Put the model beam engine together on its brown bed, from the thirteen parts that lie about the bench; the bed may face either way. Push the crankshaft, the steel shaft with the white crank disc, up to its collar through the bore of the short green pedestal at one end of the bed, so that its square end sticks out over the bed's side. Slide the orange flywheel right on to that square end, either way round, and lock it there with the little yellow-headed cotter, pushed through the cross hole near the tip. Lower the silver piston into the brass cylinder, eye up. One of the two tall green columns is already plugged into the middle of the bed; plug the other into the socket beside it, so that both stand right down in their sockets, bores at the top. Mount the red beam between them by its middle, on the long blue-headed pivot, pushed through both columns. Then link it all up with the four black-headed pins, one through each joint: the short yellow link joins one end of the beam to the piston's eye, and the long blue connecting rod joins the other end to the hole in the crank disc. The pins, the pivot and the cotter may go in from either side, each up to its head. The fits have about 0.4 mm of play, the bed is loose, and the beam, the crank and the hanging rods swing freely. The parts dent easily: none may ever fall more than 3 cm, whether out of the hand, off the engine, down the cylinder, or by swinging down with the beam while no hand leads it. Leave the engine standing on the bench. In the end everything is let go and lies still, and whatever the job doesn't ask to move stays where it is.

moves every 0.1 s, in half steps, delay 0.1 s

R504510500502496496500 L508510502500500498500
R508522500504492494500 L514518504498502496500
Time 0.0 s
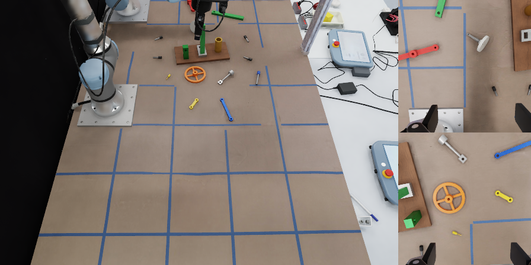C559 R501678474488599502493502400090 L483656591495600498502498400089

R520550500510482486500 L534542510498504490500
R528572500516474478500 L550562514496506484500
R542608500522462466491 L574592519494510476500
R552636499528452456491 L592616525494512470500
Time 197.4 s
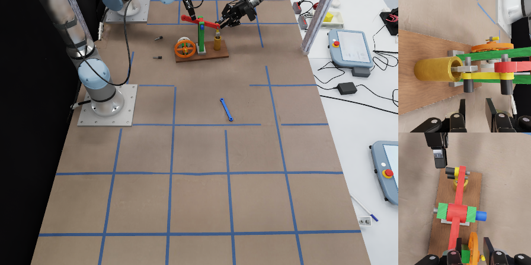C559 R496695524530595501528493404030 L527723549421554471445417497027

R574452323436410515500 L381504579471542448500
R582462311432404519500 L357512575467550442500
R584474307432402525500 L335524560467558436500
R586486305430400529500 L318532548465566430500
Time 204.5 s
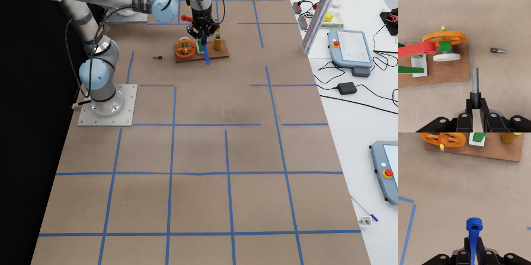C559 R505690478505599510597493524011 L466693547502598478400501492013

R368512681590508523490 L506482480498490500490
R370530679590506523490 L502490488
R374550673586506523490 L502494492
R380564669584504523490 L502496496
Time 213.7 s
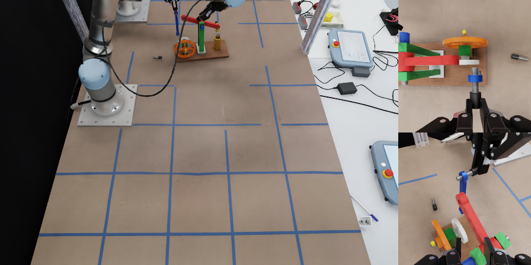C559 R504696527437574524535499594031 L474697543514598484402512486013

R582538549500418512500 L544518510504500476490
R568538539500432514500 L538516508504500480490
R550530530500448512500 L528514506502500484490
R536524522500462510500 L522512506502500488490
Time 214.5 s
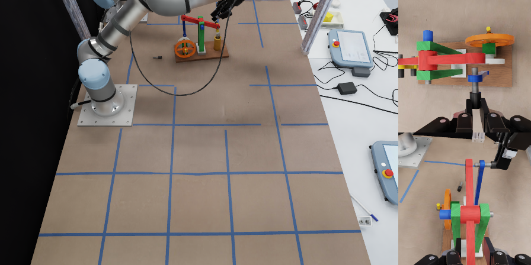C559 R518703536428569491487500599031 L481699544528595486404526486013

hold
hold
hold
hold
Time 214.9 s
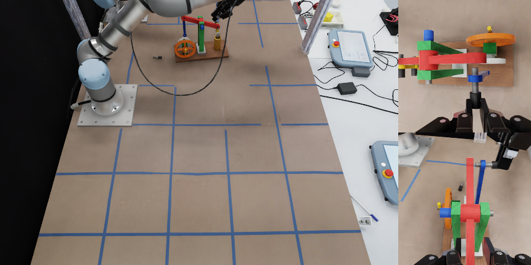C559 R519703536428568490486500599031 L482700544528595486405526486013

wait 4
R496504498
R492508498
R486518496
R480522496
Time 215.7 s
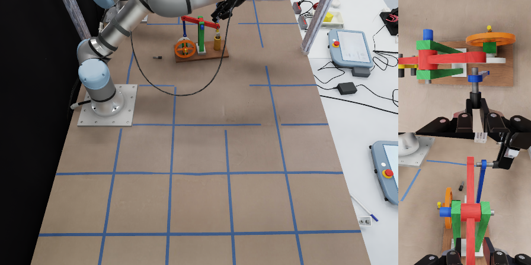C559 R518704536428568490486500599031 L482700544528595486405526486013

R474532496
R470538496
R470538496
R472534496
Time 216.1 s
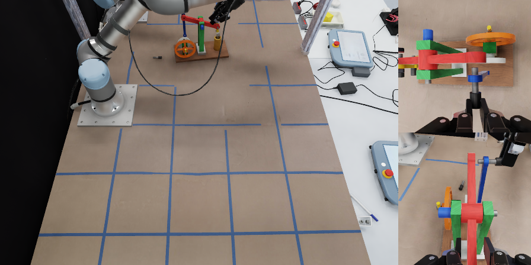C559 R516708535428568489486500599031 L482700544528595486405526486013

R478526496
R484520498
R490512498500502500469
R494506500500502500469
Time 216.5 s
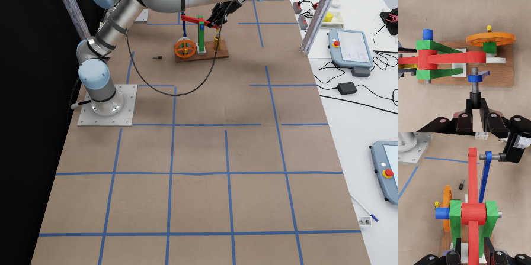C559 R513712535428568490486500599031 L482700544528595486405526486013

R496502500500500500469
hold
R498498500500500500483
R498498500500500500488
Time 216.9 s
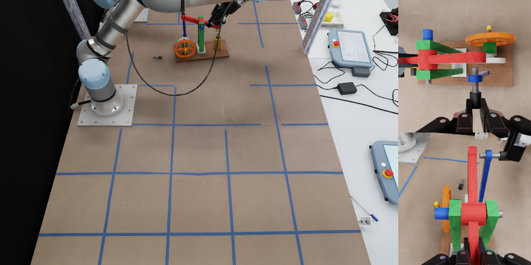C559 R512713535427568490486500599012 L482700544528595486404526486013

R500498500500500500488
R500498500500500500488
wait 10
L500500498494502498490
L500500496488502498490
L500500494482504498490
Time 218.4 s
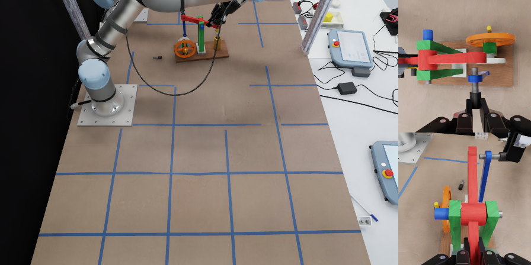C559 R512712535427568490486500599012 L482700544528595485405526486013

L500502494480504498490
L500502494484504498490
L500502494488502498490
L500502494494502498490
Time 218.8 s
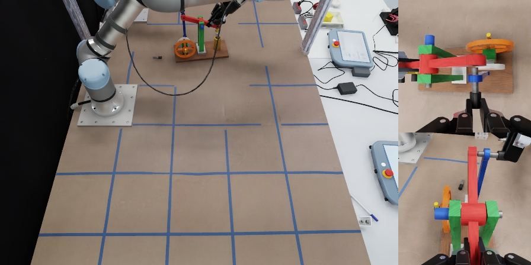C559 R512712535427568490486500599012 L482700543529593478405526485013

L500502494
L500502496
L502504496
L502504496
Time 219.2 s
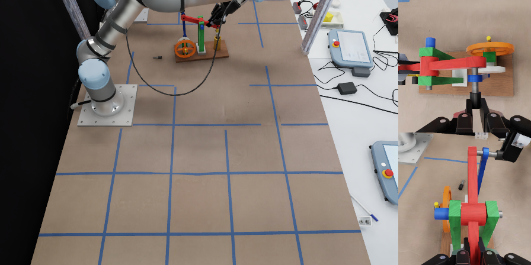C559 R512712535427568490486500599012 L482700543529593476405526485013

L500506498
L498506498
L496506498
L496506498
L496506498
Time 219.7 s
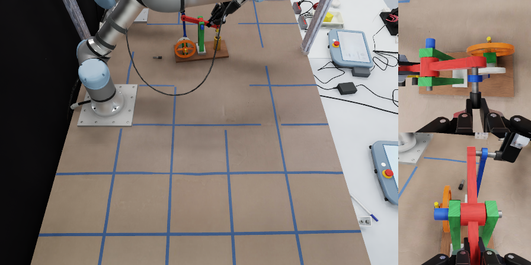C559 R512712535427568490486500599012 L482700542530592476405527485013

L500506498
L502508498
L502506500
L502506500
L500504500
L498502500502500502490
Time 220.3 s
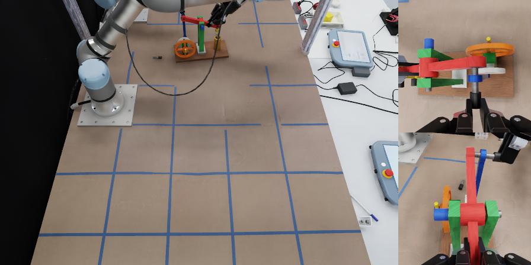C559 R512712535427568490486500599012 L482701542529593476405527485013

L498500500506500502490
L498498498510500502490
L500494498512500502490
L500492498514500502490
L502492498514500502490
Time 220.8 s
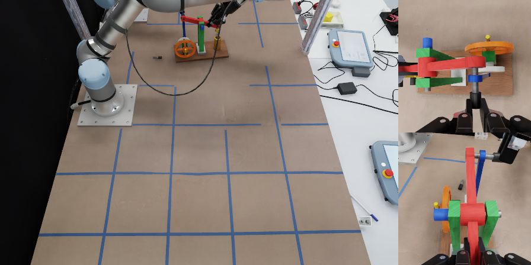C559 R512712535427568490486500599012 L482701542529593479404526486013

L502492498514500502490
L502494498510500502490
L500494498508500502490
L500496500
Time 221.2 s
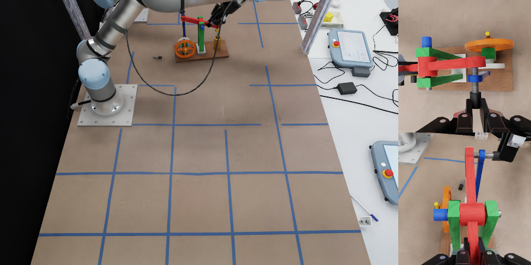C559 R512712535427568490486500599012 L482700542528595484404526488013

hold
hold
hold
hold
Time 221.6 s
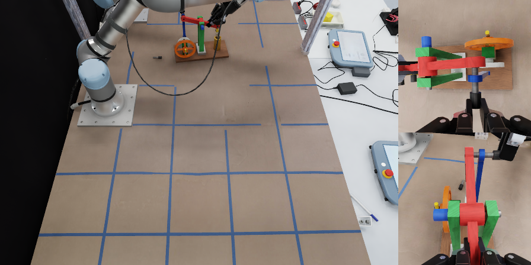C559 R512712535427568490486500599012 L482699542527595486404526488013

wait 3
L500502500496498498490
L498504502490496498490
L498504502484494496490
L496506502480492496490
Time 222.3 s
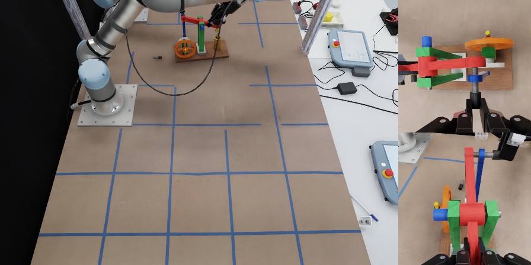C559 R512712535427568490486500599012 L482700542528595485404526487013

L496504500484494498490
L498504498488496498490
L498502496494498500490
L500502496
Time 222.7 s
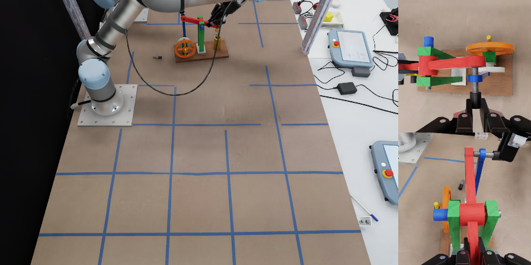C559 R512712535427568490486500599012 L481700542529593479405526483013

hold
L498502496
L500502496
L498504496
L500504498
L502504498
L502504498
L502504498
L500504498
L498504498
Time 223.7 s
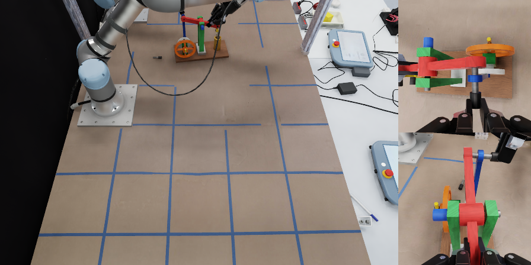C559 R512712535427568490486500599012 L481701541529593478405526482013

L498504498
L498504498
L500502498
hold
L502498500506500500490
L502496500508500502490
L500494500512500502490
L500492500514500502490
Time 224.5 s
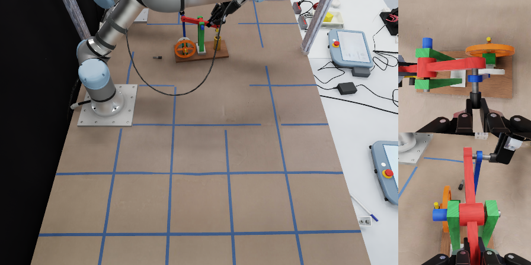C559 R512712535427568490486500599012 L481701541529594480405526483013

L500492498514500502490
L500492498514500502490
L500492498512500502490
L500494500508500502490
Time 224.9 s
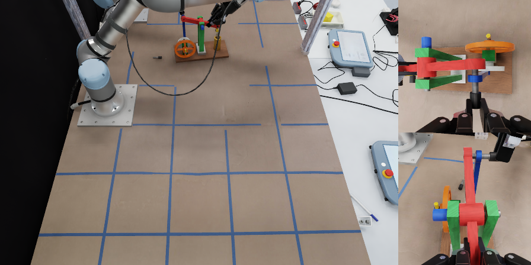C559 R512712535427568490486500599012 L481700541528595485405526485013

L500496500
hold
hold
hold
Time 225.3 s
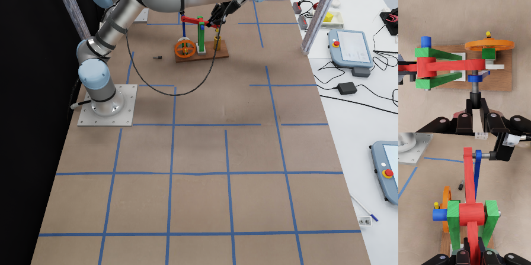C559 R512712535427568490486500599012 L481700541528595488405526485013

hold
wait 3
L500500500502498500490
L498498500502496500490
L498498498
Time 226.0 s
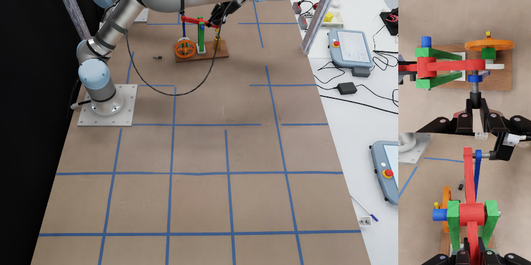C559 R512712535427568490486500599012 L481700541528595488405526485013

L498500496502494500490
L500500494502494500490
L500500494
L500500492
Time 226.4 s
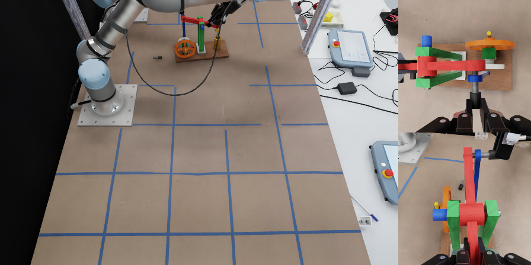C559 R512712535427568490486500599012 L481700540528595490405526483013

L502502492498500500490
L502502492496502500490
L502502494496504500490
L504502494
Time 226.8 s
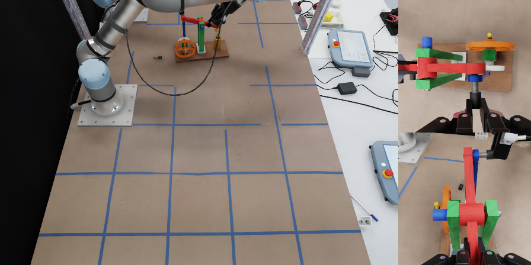C559 R512712535427568490486500599013 L481700539528595490405526482013

L504502494500506500490
L504502494
L504500494502506500490
L502500494504504500490
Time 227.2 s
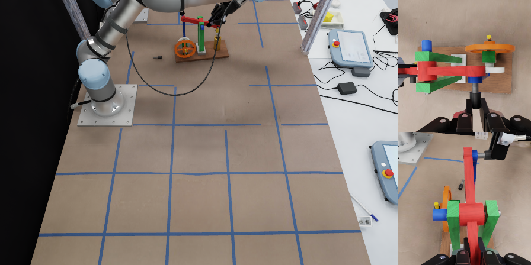C559 R512712535427568490486500599013 L482700539528595489405526484013

L502498494
L500498494506498502490
L500498494
L500500492502496500490
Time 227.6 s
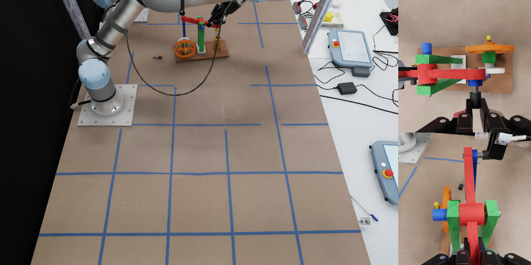C559 R512712535427568490486500599013 L482699538528596490405526485013

L500500492500496500490
L500502490498494500490
L500502492
L502502492496498500490
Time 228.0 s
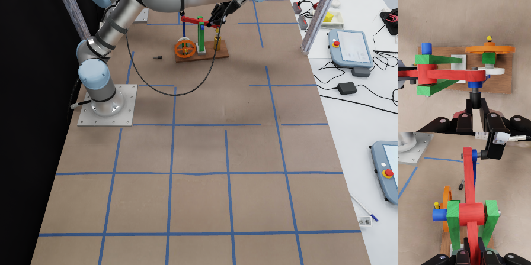C559 R512712535427568490486500599012 L482699537528596491405526483013

L502502492494500498490
L502502492494502498490
L502504492494504498490
L502502496498504500490
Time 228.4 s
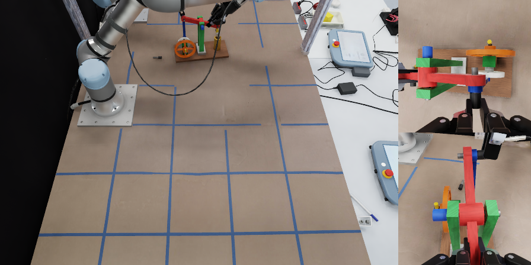C559 R512712535427568490486500599012 L482700536528595489405526482013

L502500498502502500490
hold
hold
hold
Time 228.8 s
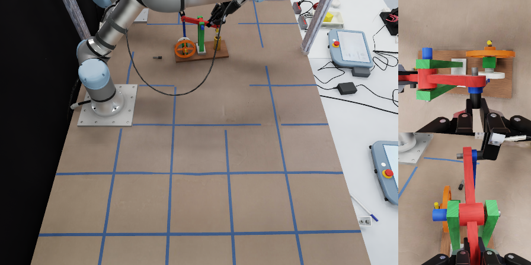C559 R512712535427568490486500599012 L482700536528595489405526483013

hold
hold
hold
hold
L500500500500502500514
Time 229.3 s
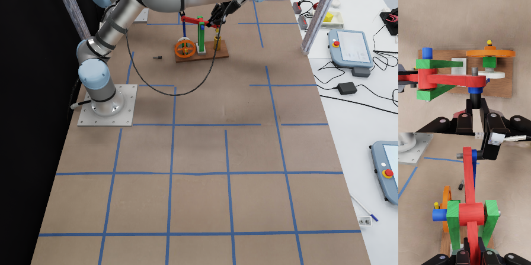C559 R512712535427568490486500599013 L482700536528595490405526483013

L500500500500502500514
L500500500500502500514
L500500500500500500514
R500500500500500500514 L500500500500500500513
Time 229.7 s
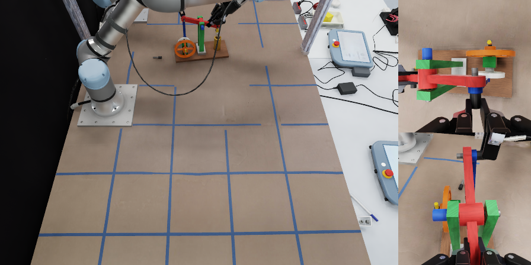C559 R512712535427568490486500599013 L482700536528595490405526484020

R500500500500500500514
R500500500500500500514
R500500500500500500514
R500500500500500500507
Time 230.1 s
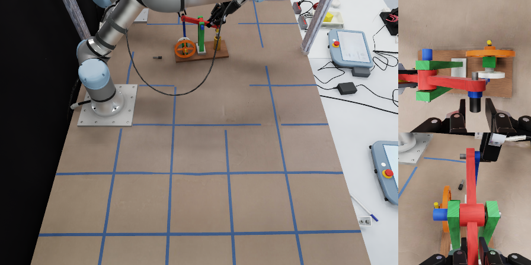C559 R512712535427568490486500599023 L482700535528595490405526484027

hold
hold
hold
R498488496500504498500
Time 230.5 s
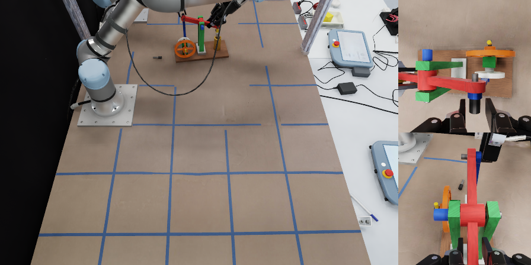C559 R512712535427568490486500599026 L482700535528595490405526484027

R496476494500508498500
R492448484500520498500
R490422476500530496500
R482396464502546496500
R476376452502560496500
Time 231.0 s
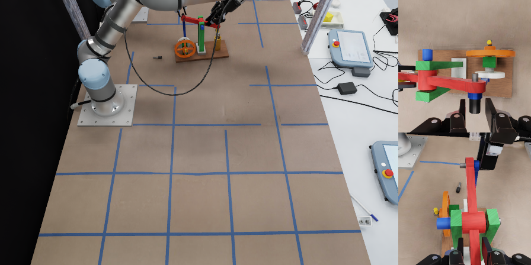C559 R511707533428569495493500600026 L482700536528595490405526484027

R469378440504576498500
R465386430506588500500
R461430422508598506500
R459470418508604510500
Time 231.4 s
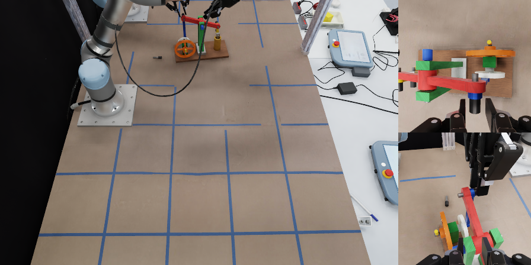C559 R508693527430569517522499597026 L482700536528595490405526484027

R459522418510604514500
R459560420512602518500
R463586428512590518500
R467600438512578518500
